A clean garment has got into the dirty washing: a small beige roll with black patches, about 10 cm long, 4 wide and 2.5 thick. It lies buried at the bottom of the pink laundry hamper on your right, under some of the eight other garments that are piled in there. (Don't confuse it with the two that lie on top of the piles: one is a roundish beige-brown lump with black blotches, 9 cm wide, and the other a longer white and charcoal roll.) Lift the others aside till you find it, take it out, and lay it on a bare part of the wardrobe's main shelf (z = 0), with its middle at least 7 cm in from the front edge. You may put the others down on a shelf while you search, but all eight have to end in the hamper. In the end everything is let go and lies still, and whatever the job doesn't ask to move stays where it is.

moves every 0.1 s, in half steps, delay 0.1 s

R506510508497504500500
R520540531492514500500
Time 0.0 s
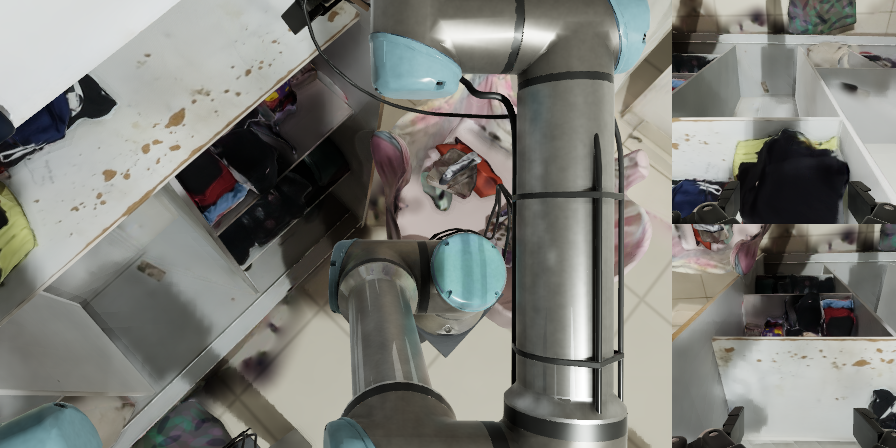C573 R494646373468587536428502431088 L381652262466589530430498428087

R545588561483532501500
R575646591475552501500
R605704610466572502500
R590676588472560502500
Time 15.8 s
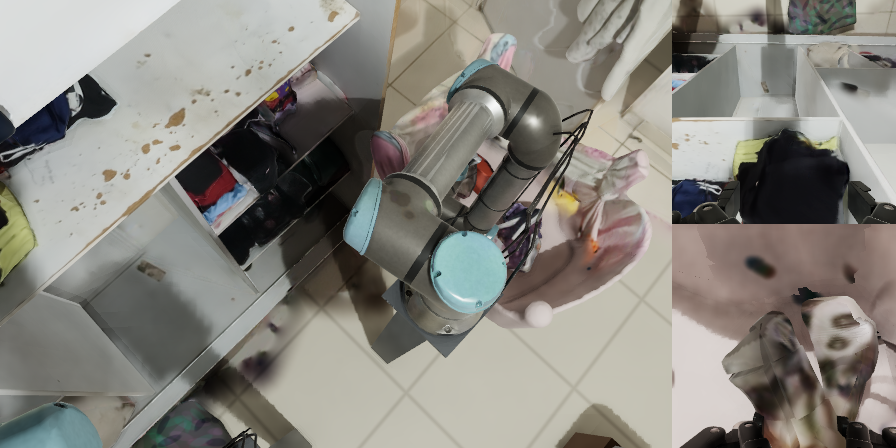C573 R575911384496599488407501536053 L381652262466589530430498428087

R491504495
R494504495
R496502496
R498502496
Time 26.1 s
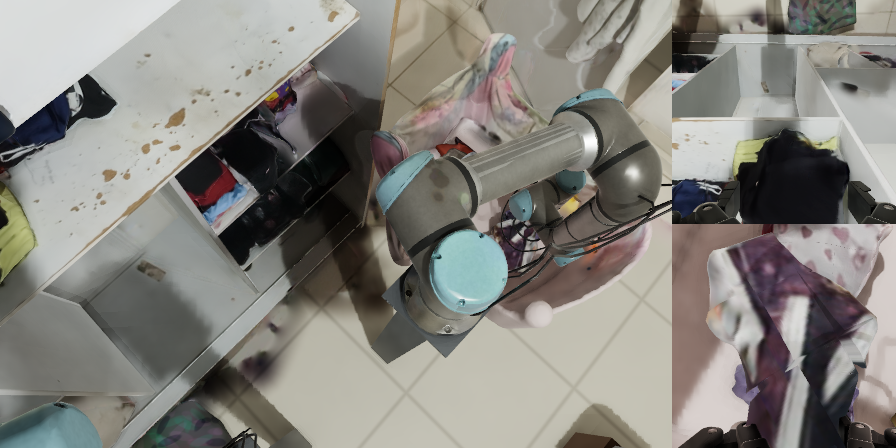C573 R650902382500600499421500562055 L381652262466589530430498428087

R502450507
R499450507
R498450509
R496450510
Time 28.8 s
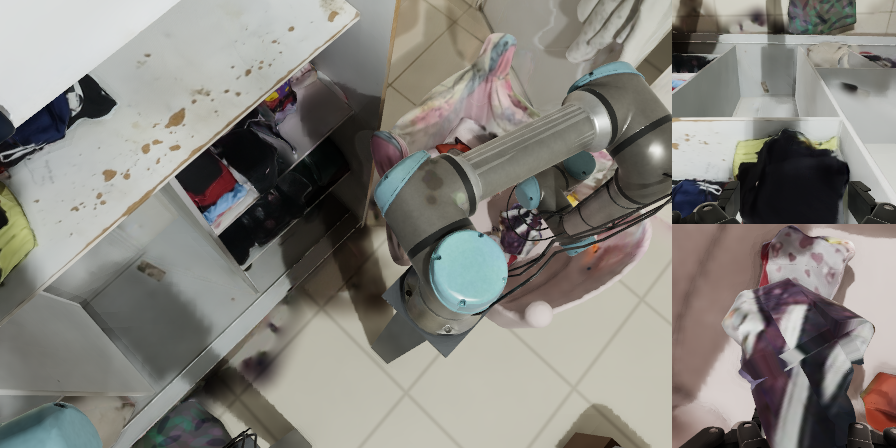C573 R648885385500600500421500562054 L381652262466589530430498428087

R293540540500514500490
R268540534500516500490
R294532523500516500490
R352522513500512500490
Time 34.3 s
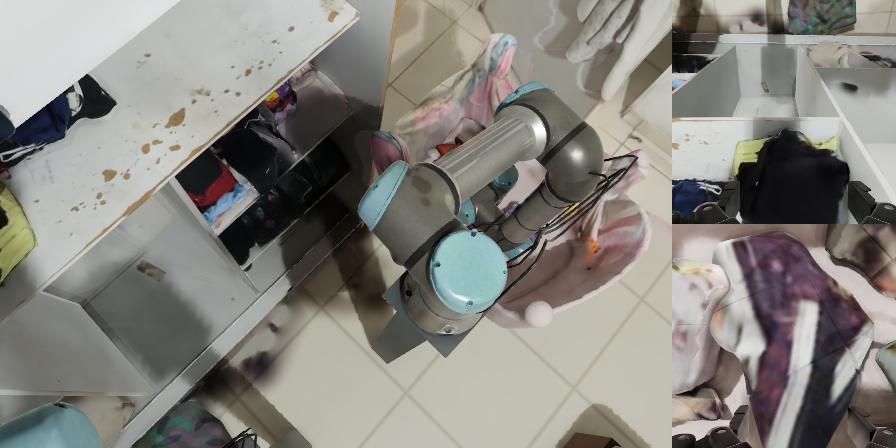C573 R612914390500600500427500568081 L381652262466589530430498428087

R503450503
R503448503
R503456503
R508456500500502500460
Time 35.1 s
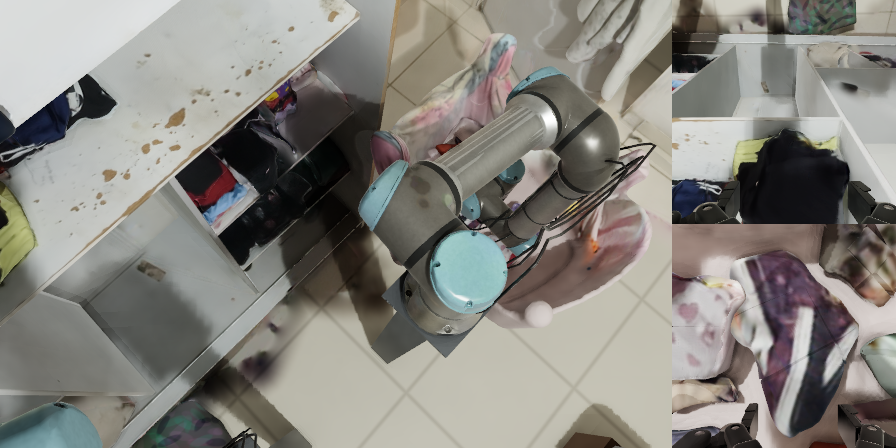C573 R613903389500600500427500569059 L381652262466589530430498428087

R523456489500500500462
R523456489500500500473
R519464490500500500473
R515474492500500500483
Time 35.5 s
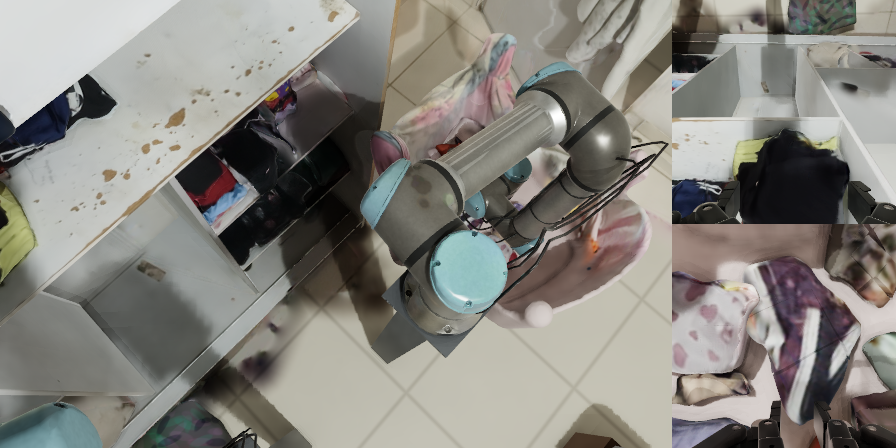C573 R615898388500600500427500569024 L381652262466589530430498428087

R511484497
R507490498
R504494501
R504496501
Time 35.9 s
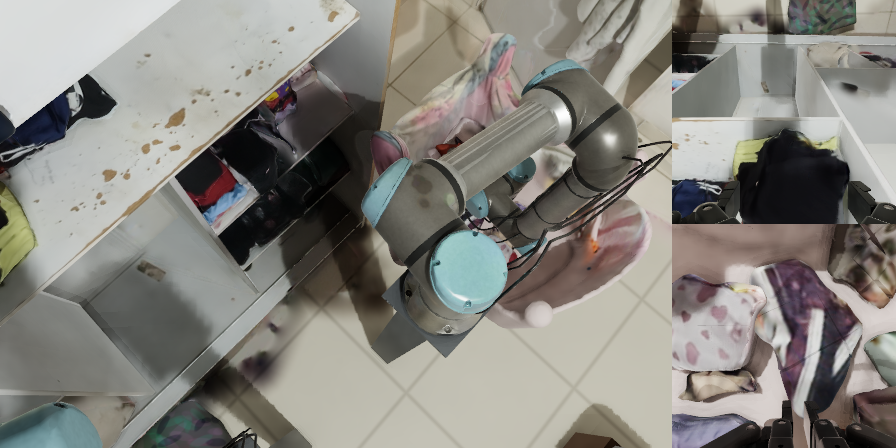C573 R616896387500600499427500569013 L381652262466589530430498428087

R503498503
R503498503
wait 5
R500502500500498500500
R503502497500494500500
R504504496500486497500
R507506493498478496500
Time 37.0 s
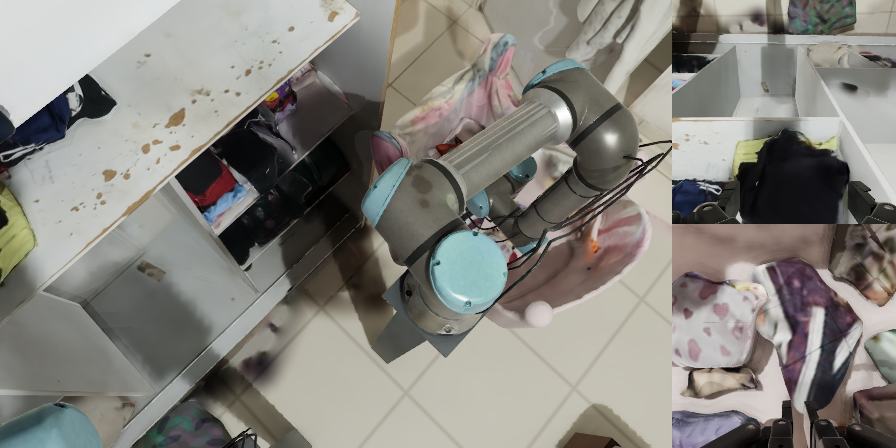C573 R617895387500600500427500568013 L381652262466589530430498428087

R511508488497468495500
R512512484494458495500
R514514481494450495500
R517516478491442495500
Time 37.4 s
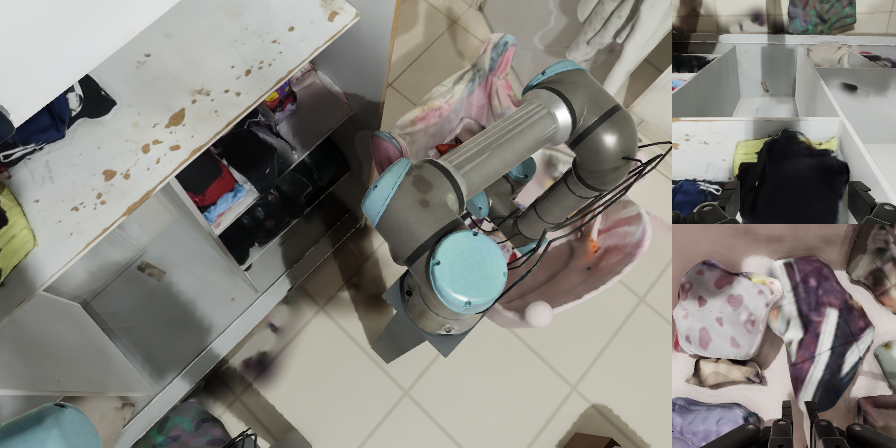C573 R619896386502600499419502558013 L381652262466589530430498428087

R520516475490436493500
R521518473488430492500
R522518472487424494500
R524518470485420492500
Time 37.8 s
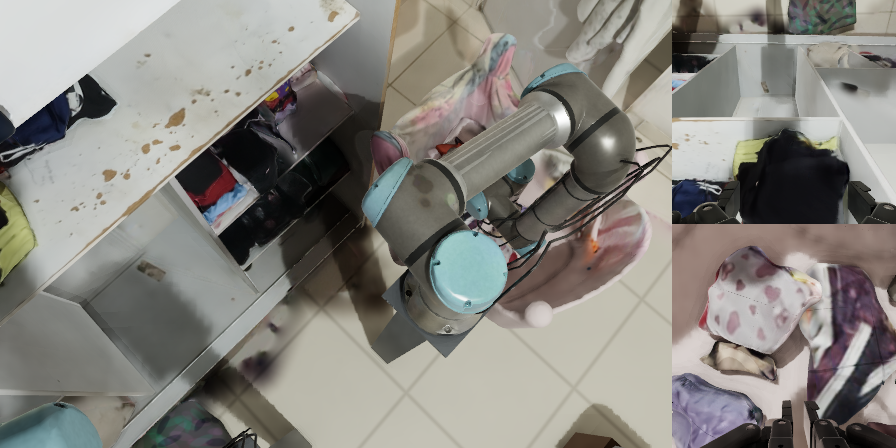C573 R621898384506600496407507535013 L381652262466589530430498428087

R525518469484416494500
R526518467483414495500
R526518467480414495500
R526518467480414495500
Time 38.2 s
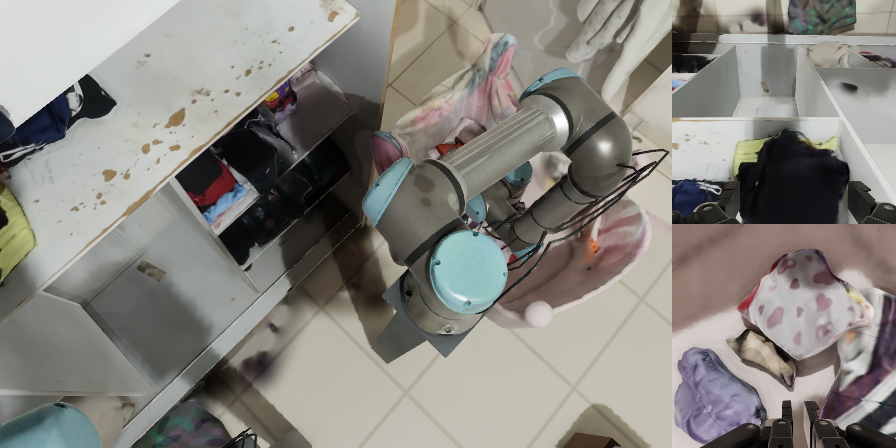C573 R624900381510599493401510501013 L381652262466589530430498428087

R525518469479416497500
R524516468479418497500
R522514469477420498500
R521514470477424498500
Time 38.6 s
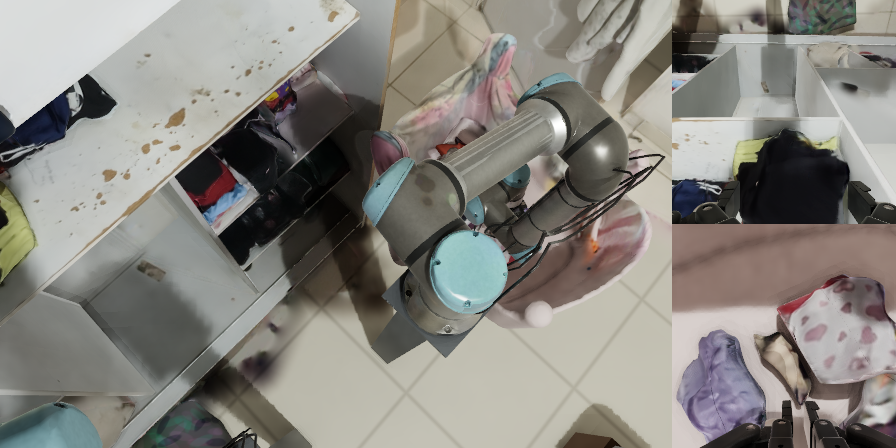C573 R628901377515598489407511465013 L381652262466589530430498428087

R520512472479428500500
R518512473479434500500
R516510476480440501500
R513510477482448502500
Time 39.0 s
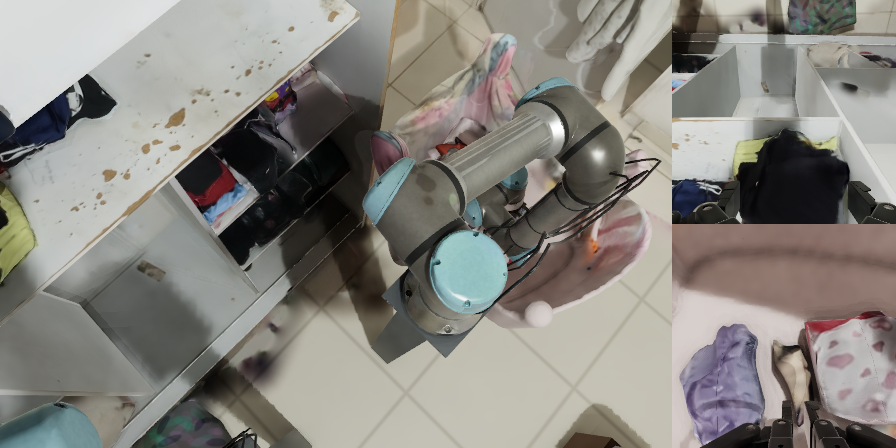C573 R631903374520597485422507438013 L381652262466589530430498428087

R510508480485456502500
R508506483487464502500
R504506487492474500500
R502504491494484500500
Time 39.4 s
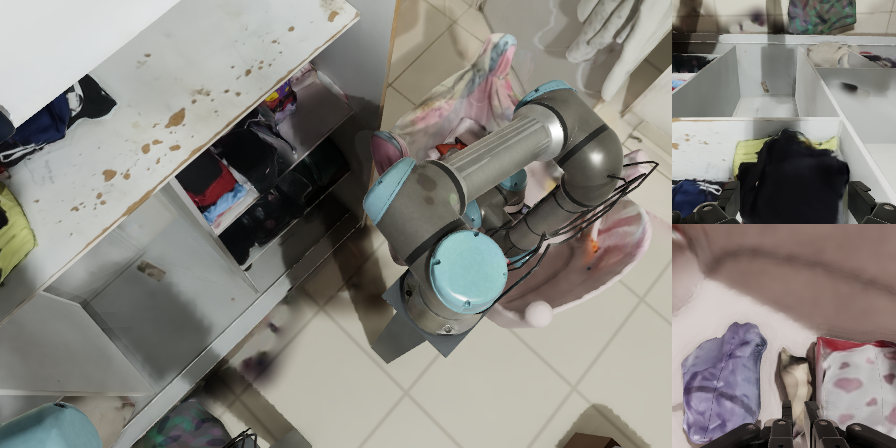C573 R632903372522596483435502424013 L381652262466589530430498428087

R501504493496490499500
R500502494
R498502496
R497502497
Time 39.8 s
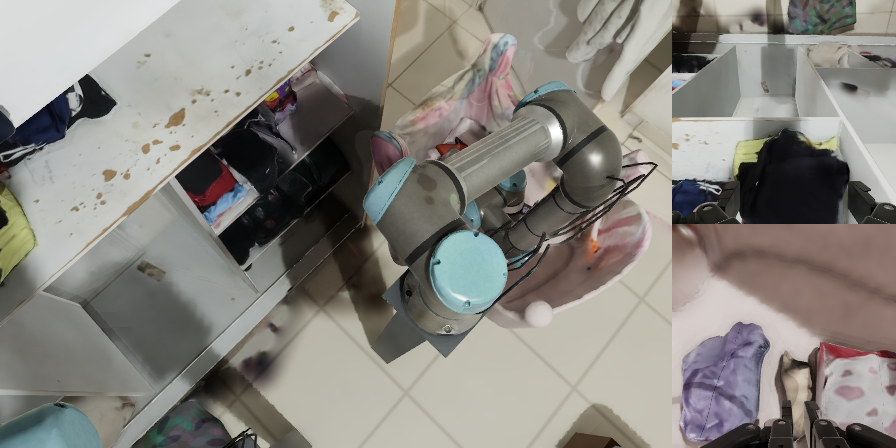C573 R633904372523596483440500420013 L381652262466589530430498428087

R497502497
R497502497
hold
hold
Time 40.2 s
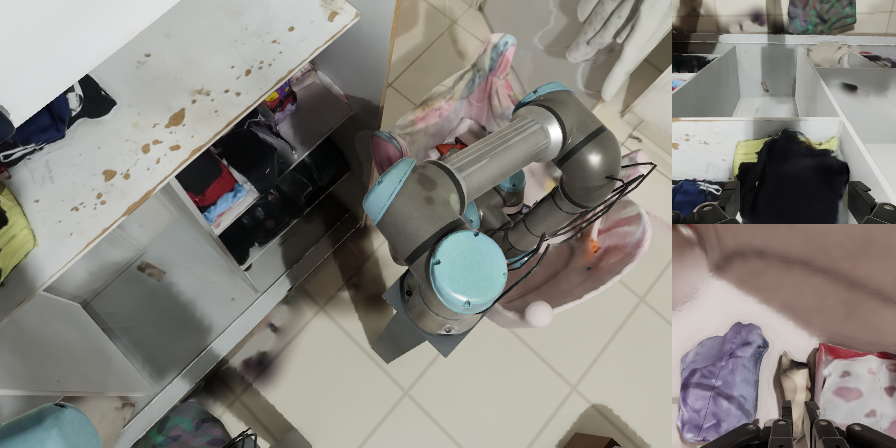C573 R633904371524596482440500420013 L381652262466589530430498428087

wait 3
R504510498
R505522497
R508534494
R511540491501498501500
R512544489
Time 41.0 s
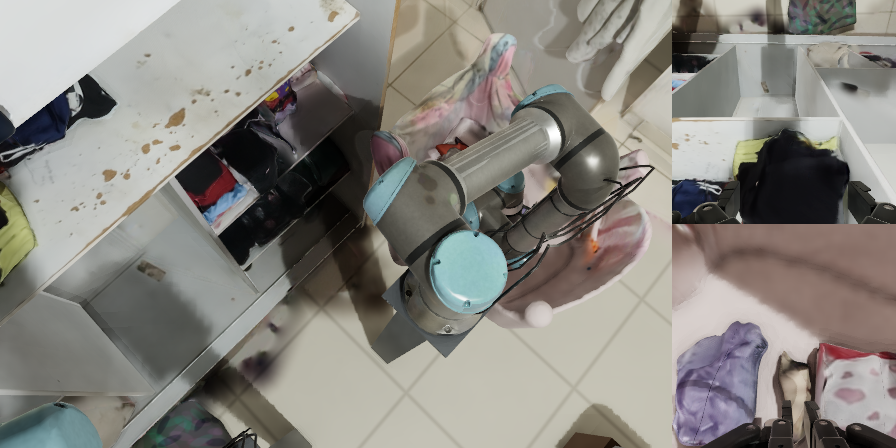C573 R633906371524596482440500420013 L381652262466589530430498428087

R512546489
R512548489499496501500
R511542491
R508530494499498501540
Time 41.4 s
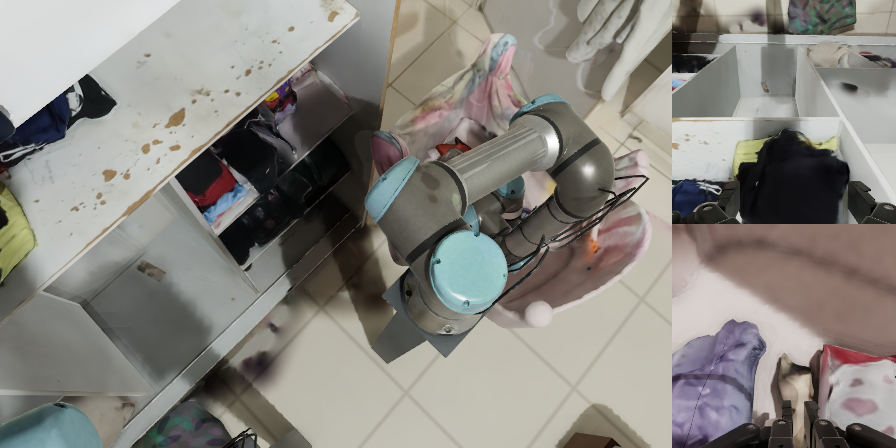C573 R634911370524596483441500419013 L381652262466589530430498428087

R505518494500498500540
R504510496500500500540
R503504497500500500540
R501502499500500500529
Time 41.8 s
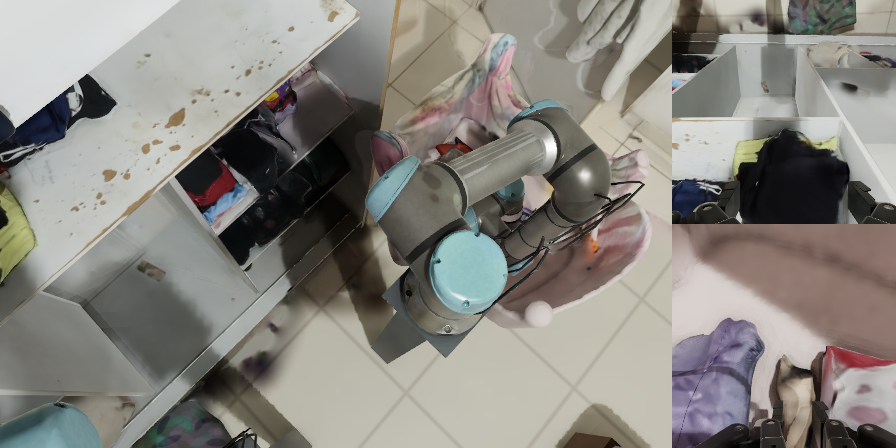C573 R635914369523596483442500419035 L381652262466589530430498428087

R501500499500500500514
R500500500
hold
hold
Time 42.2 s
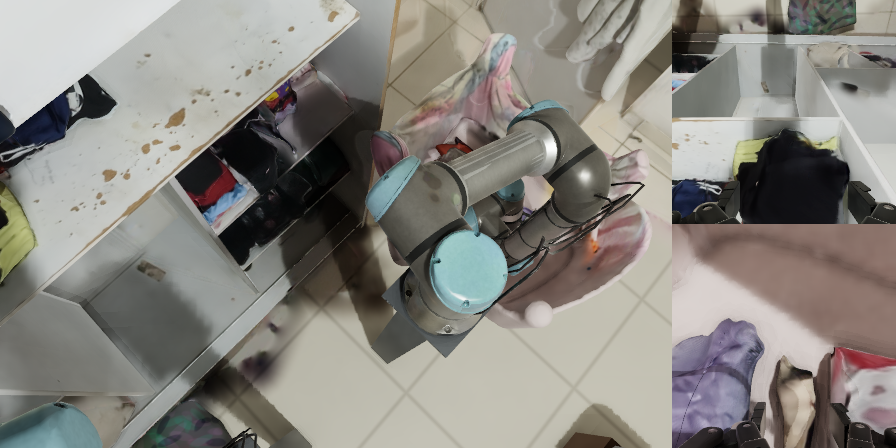C573 R635914369523596483442500419056 L381652262466589530430498428087

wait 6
R504512498
R505524497
R508534494
R511542491
R509538492
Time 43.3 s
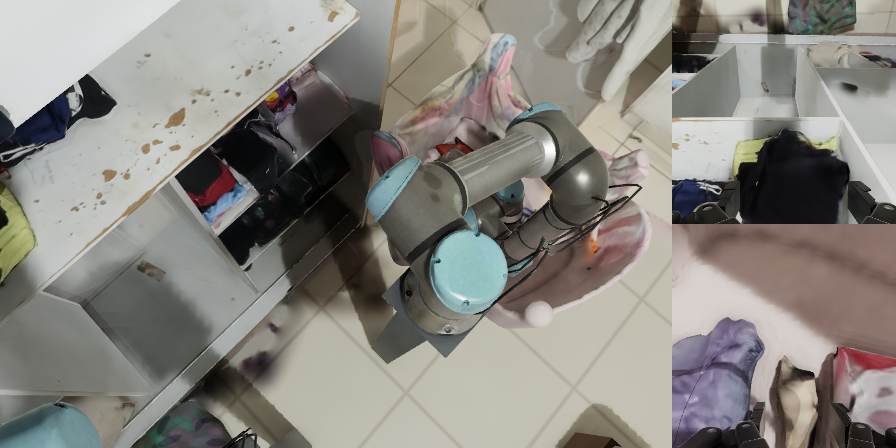C573 R636916369524596483442500419056 L381652262466589530430498428087

R507528493500500500460
R504518496500500500460
R503510497500500500460
R501506499
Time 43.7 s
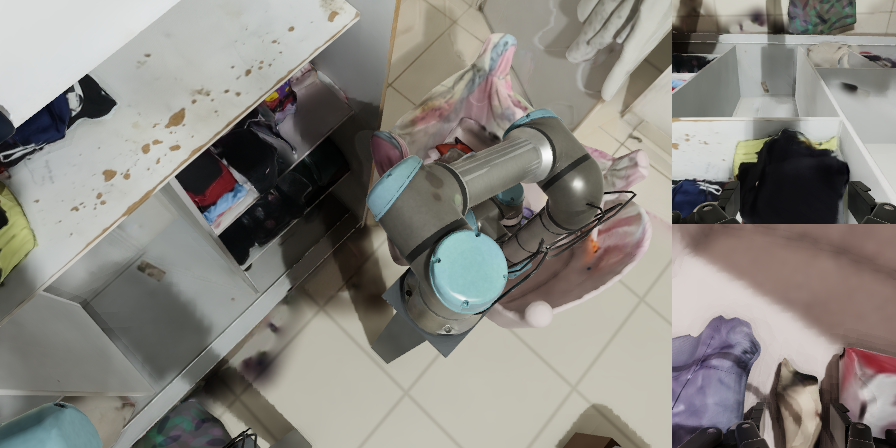C573 R637920368524596483442500419050 L381652262466589530430498428087

R501502499500500500460
R500502497500500500465
R500502497500500500465
R500502497500500500465
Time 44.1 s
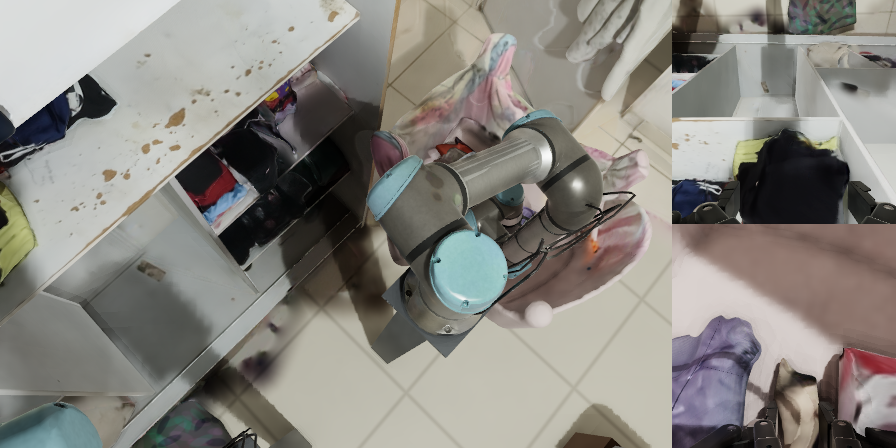C573 R637920368524596483442500419036 L381652262466589530430498428087

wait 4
R496490499
R493478502
R490468505
R492458509
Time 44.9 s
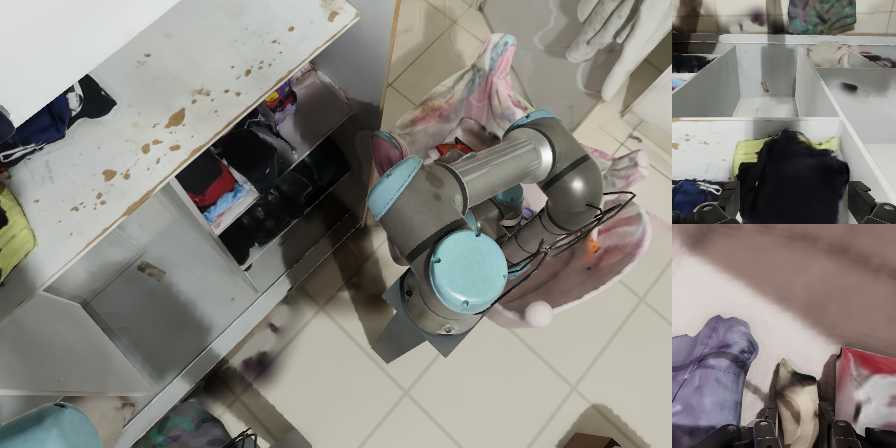C573 R636920368524596483442500419035 L381652262466589530430498428087

R493454510
R492452509
R492452509
R492450509
